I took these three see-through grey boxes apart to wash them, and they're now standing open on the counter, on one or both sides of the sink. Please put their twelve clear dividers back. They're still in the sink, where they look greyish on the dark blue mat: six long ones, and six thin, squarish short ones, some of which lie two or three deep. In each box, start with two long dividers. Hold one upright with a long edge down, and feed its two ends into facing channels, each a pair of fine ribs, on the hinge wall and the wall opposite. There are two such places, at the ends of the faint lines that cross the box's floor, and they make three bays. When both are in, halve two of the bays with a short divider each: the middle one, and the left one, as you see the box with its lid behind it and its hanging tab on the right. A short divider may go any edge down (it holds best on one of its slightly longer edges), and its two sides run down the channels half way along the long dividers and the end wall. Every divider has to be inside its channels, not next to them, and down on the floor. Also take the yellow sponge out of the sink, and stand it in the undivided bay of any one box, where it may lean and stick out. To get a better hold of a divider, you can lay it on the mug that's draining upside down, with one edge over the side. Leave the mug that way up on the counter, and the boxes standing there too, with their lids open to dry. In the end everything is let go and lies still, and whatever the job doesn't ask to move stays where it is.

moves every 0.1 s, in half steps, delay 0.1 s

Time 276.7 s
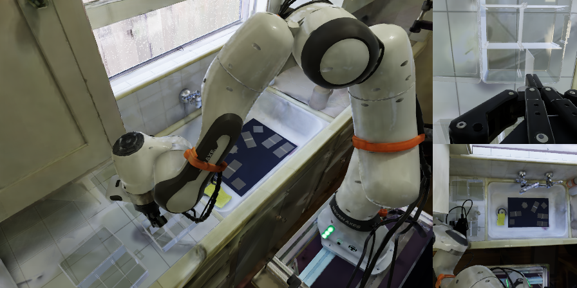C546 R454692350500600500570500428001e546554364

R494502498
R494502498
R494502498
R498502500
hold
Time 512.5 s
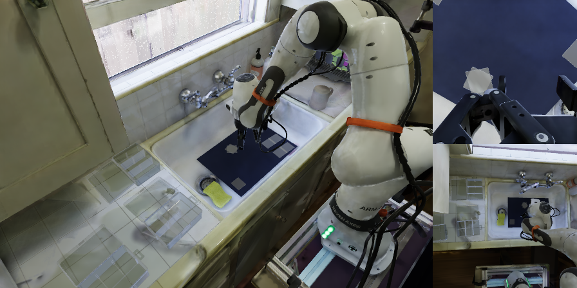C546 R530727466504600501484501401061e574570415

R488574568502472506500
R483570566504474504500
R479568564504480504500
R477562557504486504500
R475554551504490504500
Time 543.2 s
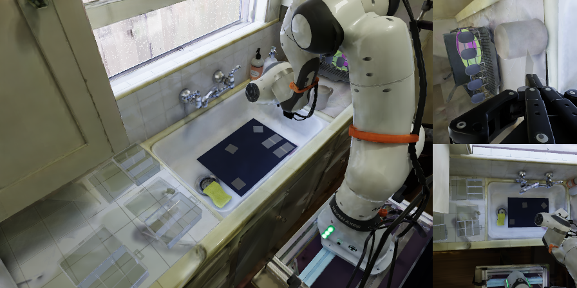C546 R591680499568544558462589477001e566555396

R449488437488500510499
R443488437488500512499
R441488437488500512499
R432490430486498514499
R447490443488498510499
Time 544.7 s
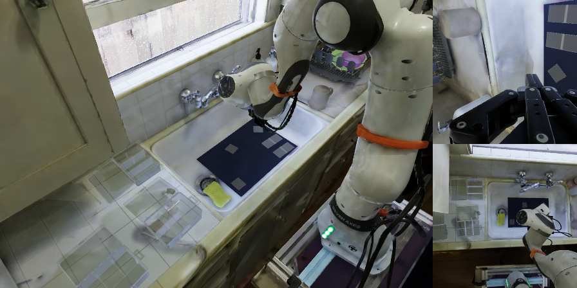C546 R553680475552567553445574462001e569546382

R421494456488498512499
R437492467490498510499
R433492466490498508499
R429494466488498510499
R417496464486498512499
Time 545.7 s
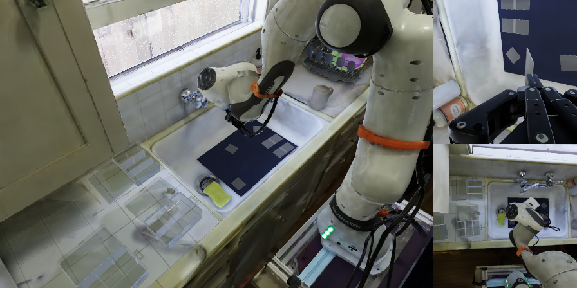C546 R526680463539579547436560452001e567546379

R429504470488498508499
R425506470486498508499
R413508466486498510499
R429508474488498506499
R427510472488496506499
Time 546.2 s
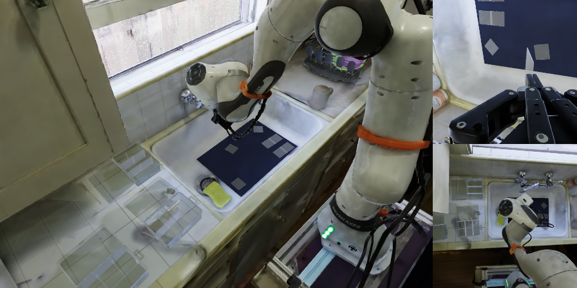C546 R514680458533584544433553449001e565546378

R423512470488496508499
R411512466486496510499
R429510472488498506499
R425510472488498506499
R421512470486498508499
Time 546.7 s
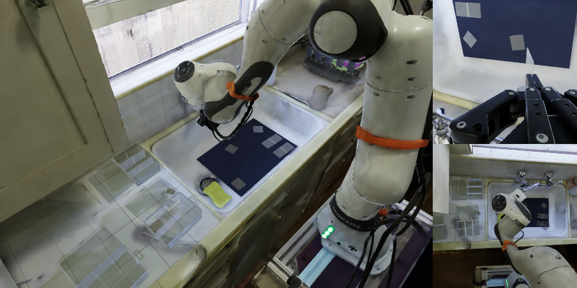C546 R500680453527588540431546445001e562548378

R411512466484496508499
R429512472488496506499
R425512472488496506499
R421512468486496508499
R409512464484496510499
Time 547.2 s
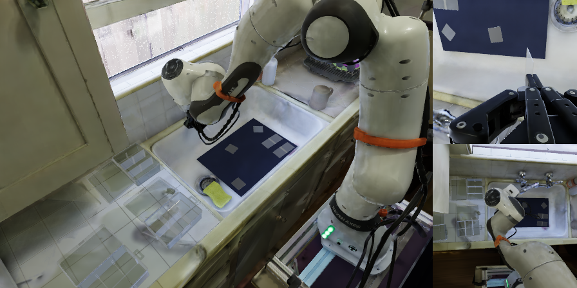C546 R486680448520591535429538441001e557551379

R427512470486498508499
R423512470486498508499
R419514468486496508499
R407514464484496510499
R425514468488496506499
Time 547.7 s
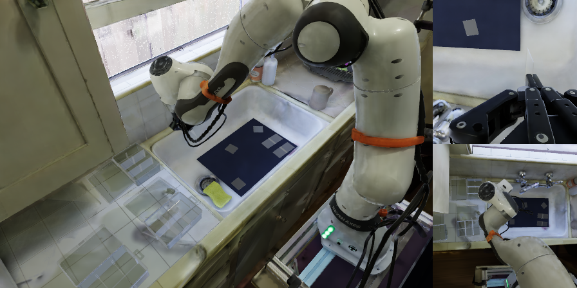C546 R472680443513595530428529437001e554554381

R423514468486496506499
R419514466486496508499
R407514462484496510499
R425512468486496506499
R421514468486496508499
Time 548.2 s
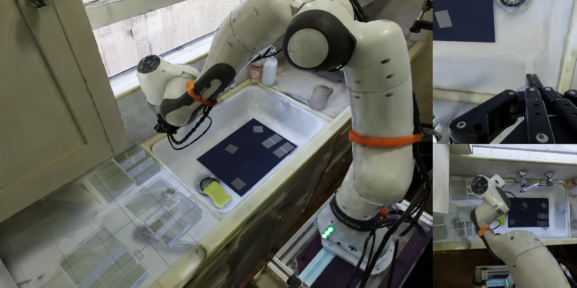C546 R458681438506597525428521434001e549558382

R417514466484496508499
R413514462484496508499
R425512466486496506499
R433514470486496504499
R441514473488498504499
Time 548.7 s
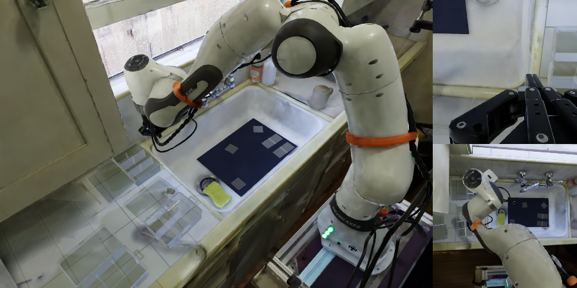C546 R445681433499598520428513432001e545562383

R449512475488498502499
R455512475488498502499
R463510475488498500499
R469510477490498498499
R474510479490498498499
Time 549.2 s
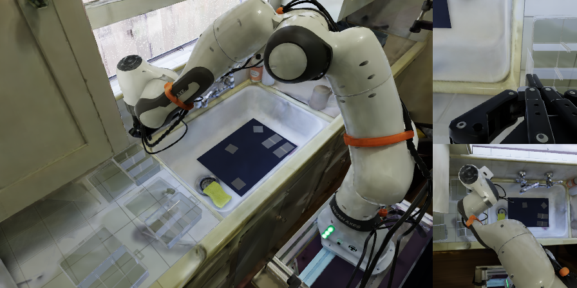C546 R437682431495598517428508431001e542566384

R477510477490498498499
R479510478490498498499
R479508478490498498499
R484508480490498496499
R490508482492498496499
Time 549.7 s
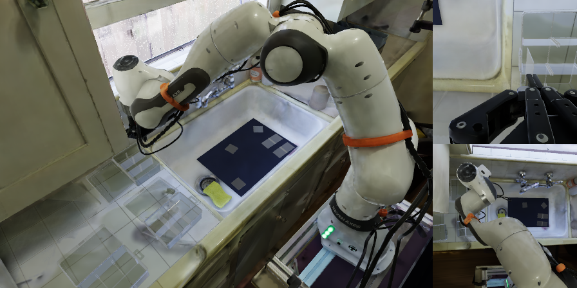C546 R433682430493599515428506430001e540568385

R496508484492498494499
R498508484492498494499
R500508484492498494499
R500508484492500494499
R498506486494500496499
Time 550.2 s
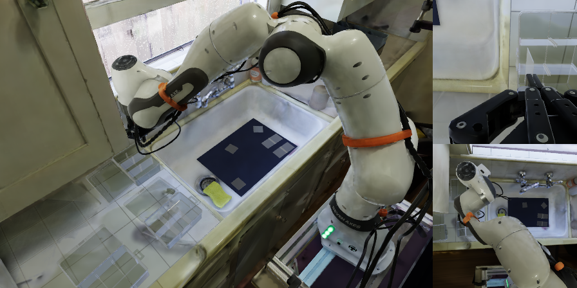C546 R433682429494599514429506430001e540568385

R498504492
R498502496
hold
hold
hold
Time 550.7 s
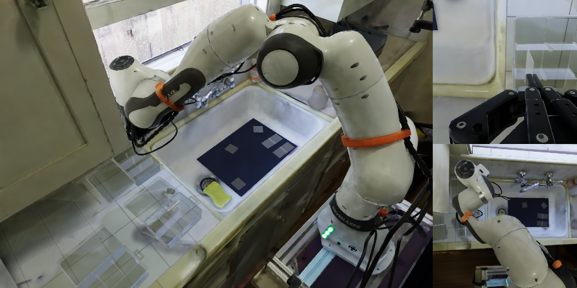C546 R432683428496599512429505430001e538570386

R496506496e498506506
R478524482498496500499e492526522
R453542467496492502499e485554542
R431552466494494506499e481580564
R418548480492500512499e484598578
R418534500490508516499e490598578
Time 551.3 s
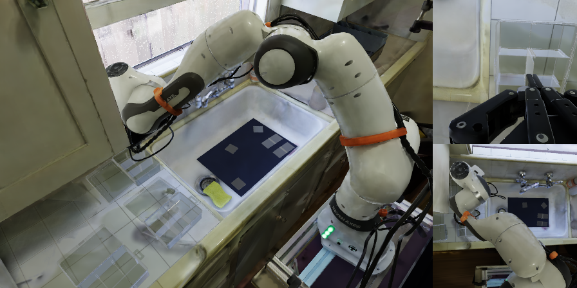C546 R426688420494600508434502425001e537576391

R434518517492510516499e495582564
R456508521496510510499e497556540
R474502515498508506499
R482498506502508504499
R488496500502506502499
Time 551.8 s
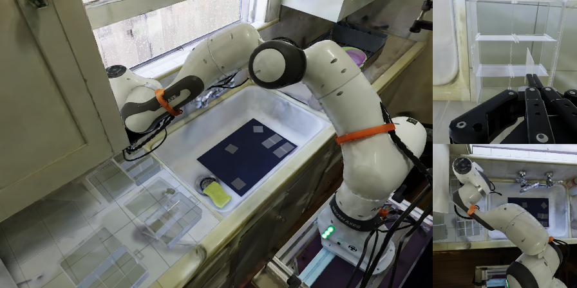C546 R418691423489599503432494427001e537586399

R492494498504504502499
R494496500504504500499
R496498500
R500500502
hold
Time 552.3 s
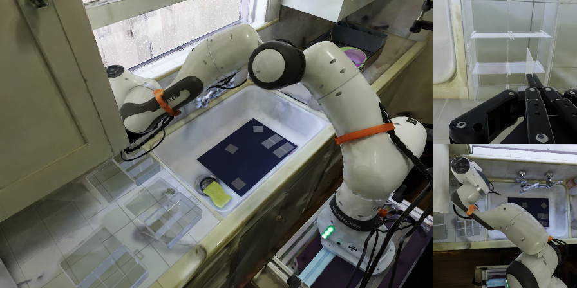C546 R417691422488599504431495428001e536587399

hold
hold
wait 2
R504498502500516500499
R508498504500532500499
R512498504500546500499
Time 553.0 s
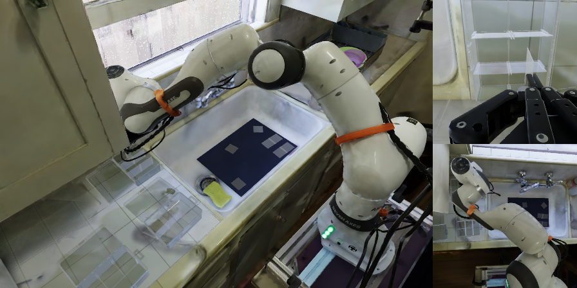C546 R417691423489599505428495431001e536587399

R518498506502552500499
R520498506502554498499
R522494506504556498499
R524490505504556498499
R526488503502558498499
